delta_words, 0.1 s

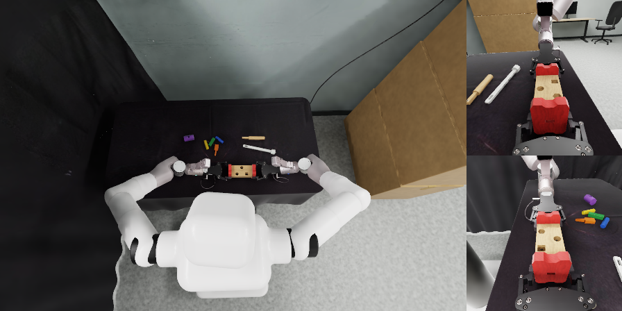R 127 1144 333, -93 37 0, 0 -1 100, 60. L -16 1147 332, 97 26 2, 1 1 -100, 60. Camera 1189, 1 94 35, 100 -1 0

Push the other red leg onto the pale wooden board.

R left 1 down 1 near 1 tipaway 0 open 11 L right 1 down 2 near 1 close 40
